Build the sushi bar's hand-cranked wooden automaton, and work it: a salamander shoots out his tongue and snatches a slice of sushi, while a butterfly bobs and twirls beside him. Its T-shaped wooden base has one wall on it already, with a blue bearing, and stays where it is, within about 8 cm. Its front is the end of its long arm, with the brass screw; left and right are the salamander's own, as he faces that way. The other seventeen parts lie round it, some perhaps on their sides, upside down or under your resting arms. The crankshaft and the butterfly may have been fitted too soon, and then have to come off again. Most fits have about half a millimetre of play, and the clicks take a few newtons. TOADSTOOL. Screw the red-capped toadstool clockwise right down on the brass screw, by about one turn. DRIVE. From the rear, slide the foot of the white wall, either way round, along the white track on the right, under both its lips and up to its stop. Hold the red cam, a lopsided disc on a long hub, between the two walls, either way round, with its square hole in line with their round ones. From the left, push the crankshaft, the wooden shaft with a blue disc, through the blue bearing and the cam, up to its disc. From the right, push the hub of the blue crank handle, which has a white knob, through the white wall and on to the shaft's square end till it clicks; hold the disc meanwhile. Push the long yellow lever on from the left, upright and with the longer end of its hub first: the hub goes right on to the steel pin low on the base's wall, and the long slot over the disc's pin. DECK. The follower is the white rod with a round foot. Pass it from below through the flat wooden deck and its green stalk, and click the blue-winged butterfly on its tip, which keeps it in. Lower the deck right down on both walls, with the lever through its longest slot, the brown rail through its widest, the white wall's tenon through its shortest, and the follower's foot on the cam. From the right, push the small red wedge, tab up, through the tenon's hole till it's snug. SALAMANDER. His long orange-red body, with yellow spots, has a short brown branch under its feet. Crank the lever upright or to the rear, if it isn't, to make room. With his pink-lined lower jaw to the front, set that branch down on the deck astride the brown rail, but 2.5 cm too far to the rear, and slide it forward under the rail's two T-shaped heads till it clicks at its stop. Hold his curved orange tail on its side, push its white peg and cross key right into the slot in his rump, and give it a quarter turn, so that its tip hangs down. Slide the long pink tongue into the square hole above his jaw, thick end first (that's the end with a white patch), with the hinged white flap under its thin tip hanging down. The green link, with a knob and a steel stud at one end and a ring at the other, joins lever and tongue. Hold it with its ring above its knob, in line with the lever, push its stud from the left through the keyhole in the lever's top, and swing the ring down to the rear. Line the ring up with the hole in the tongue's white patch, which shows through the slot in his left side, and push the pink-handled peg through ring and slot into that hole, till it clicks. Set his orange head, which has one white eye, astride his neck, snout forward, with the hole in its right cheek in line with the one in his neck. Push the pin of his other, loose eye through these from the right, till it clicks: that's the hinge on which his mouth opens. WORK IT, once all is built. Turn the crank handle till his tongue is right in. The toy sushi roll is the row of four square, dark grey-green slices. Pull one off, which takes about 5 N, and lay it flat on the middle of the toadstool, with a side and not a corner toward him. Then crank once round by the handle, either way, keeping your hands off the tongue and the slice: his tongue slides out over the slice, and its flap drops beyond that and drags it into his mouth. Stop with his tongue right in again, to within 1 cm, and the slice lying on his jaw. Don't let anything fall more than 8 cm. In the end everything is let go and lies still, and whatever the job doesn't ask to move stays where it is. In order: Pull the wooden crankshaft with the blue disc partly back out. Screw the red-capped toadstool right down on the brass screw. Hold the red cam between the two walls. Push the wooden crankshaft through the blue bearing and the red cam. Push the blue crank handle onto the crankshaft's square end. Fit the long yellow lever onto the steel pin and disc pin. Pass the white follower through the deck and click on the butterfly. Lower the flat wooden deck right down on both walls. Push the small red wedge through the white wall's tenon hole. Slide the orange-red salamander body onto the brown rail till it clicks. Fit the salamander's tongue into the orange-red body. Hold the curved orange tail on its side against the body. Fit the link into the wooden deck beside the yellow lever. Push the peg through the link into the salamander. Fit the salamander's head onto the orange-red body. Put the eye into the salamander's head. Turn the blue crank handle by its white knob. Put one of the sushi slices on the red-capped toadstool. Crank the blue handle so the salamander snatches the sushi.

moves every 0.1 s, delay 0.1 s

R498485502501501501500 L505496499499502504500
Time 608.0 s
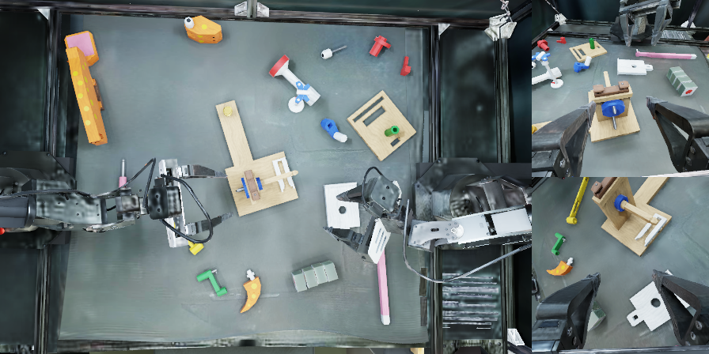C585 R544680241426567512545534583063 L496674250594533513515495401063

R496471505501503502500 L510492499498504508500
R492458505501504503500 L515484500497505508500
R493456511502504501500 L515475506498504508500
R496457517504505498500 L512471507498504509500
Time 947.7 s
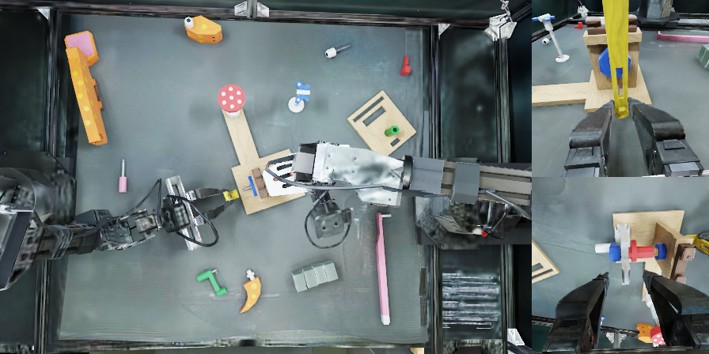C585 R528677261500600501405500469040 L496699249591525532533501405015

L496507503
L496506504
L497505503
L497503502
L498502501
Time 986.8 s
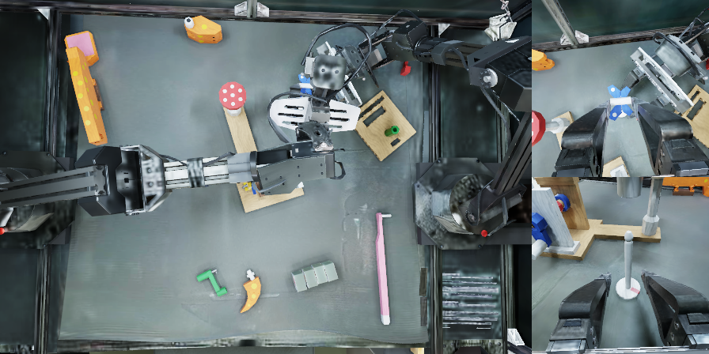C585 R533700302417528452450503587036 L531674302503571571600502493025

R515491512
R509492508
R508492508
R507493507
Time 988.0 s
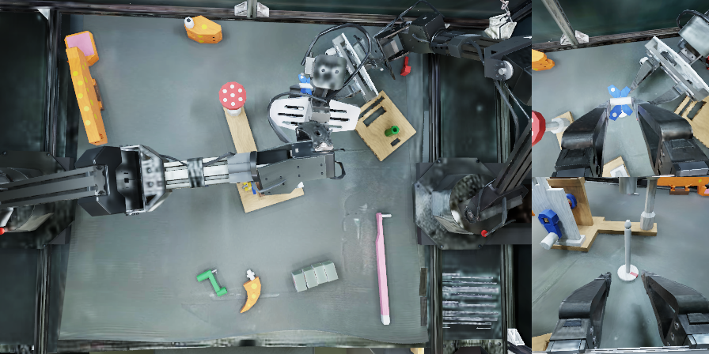C585 R539698305417528452451503587036 L531674302503571571600502493025

R501495505
R501497503
R500498502
hold
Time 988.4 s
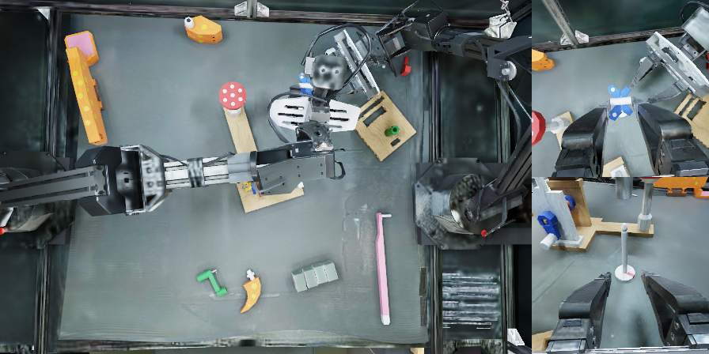C585 R539697306417528452451502587036 L531674302503571571600502493025

hold
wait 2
R500500500499500500508 L504486505504501496490
R500500500499500500508 L507473511508503493490
L507468511508503492490
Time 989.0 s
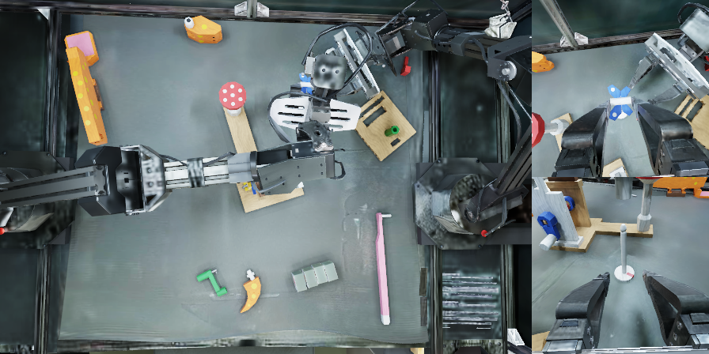C585 R539697307417528452451503587043 L532673304505568573600501492025

R503499489500496495500 L507457511510503490490
R507496478501492490500 L507451512511503489490
R507495475501491489500 L506455510510504491490
R508497471501490488500 L505454509509504491490
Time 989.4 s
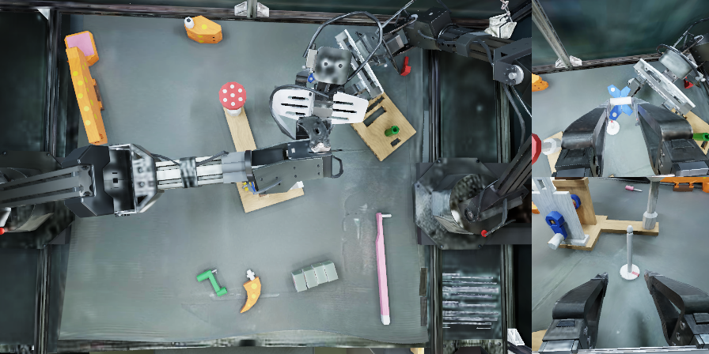C585 R542695303422535448447506584043 L535662308515558580599492487025

R510498469502489487500 L505451509510505490490
R510499471502490488500 L504453508509504490490
R512499472503491487500 L503452507510505491490
R515500473503491486500 L503450506510505491490
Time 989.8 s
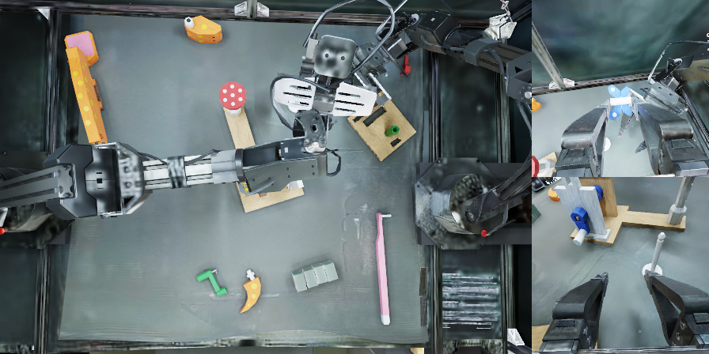C585 R545693295433547442439512579043 L538650311524548584597485481025

R513500476503492487500 L502452505509505491490
R515501477504492487500 L501452504510505491490
R517501477505493486500 L501449503511506491490
R517502479505493487500 L500452502510506492490
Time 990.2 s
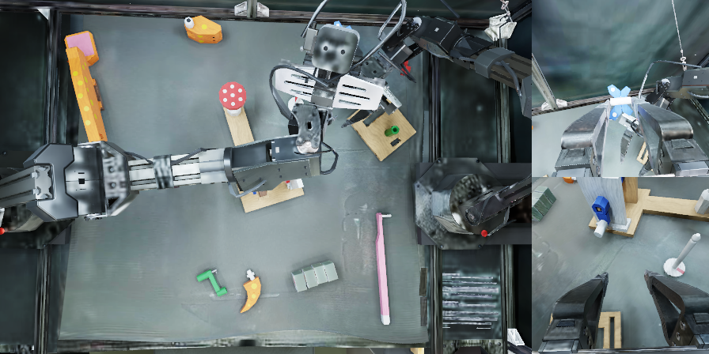C585 R551692289447560440436517575043 L540636312534535587594479472025

R520501480507493486500 L499467501506504494490
R525502480509493483500 L498481500502502497490
R527501482511493482500 L497489500
R529502483512494482500 L496489501
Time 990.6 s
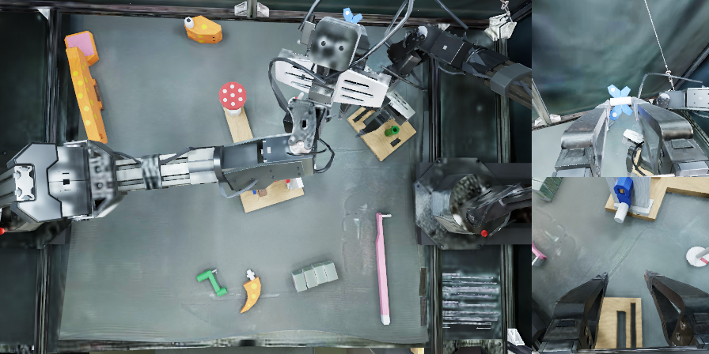C585 R559691284463575445435521573043 L540631312538530588592477468025

R530502488513495483500 L495489502
R530501491514496484500 L496489501
R530501495516496484500 L497491501
R530500497517497485500 L498495501
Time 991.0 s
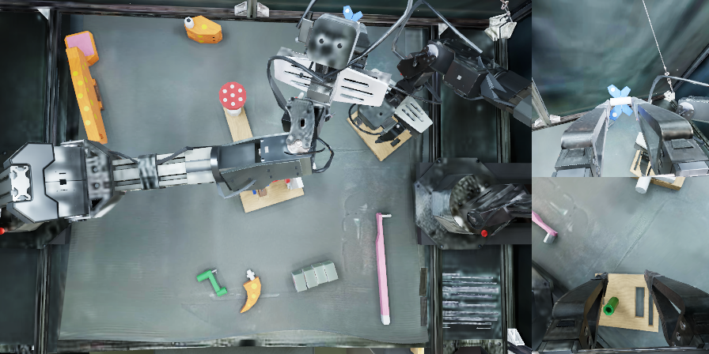C585 R569689282480589460436520575043 L540629312538529588592476468025

R529500501518498487500
R527500503518498488500
R517502502511498492500
R515503503510498493500
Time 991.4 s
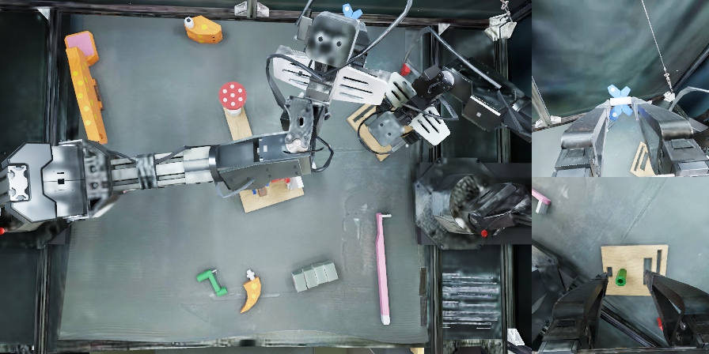C585 R578687284492598480438511578043 L540628312538529588592476468025

R515502503510499494500
R514502504511499494500
R509503502507499495500
R506508501505498496500
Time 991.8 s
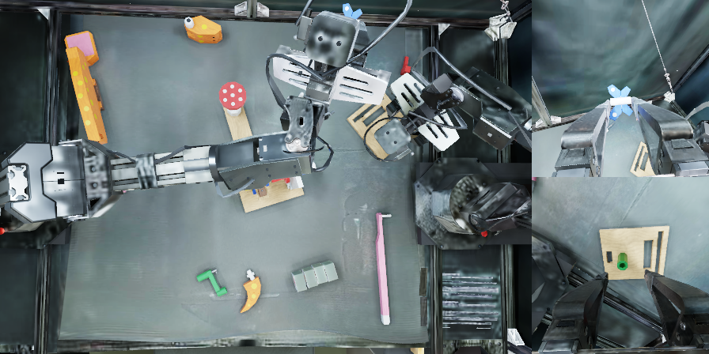C585 R582686286497600493440504580043 L539628313538529588592476468025

R505512500503498497500
R505514500503498497500
R504513501503499497500
R504513500503499497500
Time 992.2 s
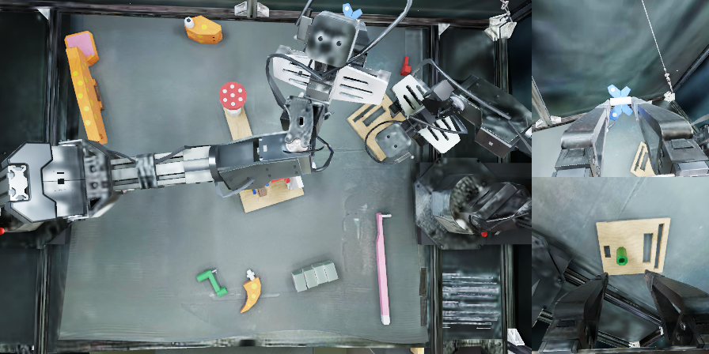C585 R584688287498600498440500580043 L539628313538529588592476468025

R503512499502499498500
R502510498
R501508498500498498500
R501507498499498498500
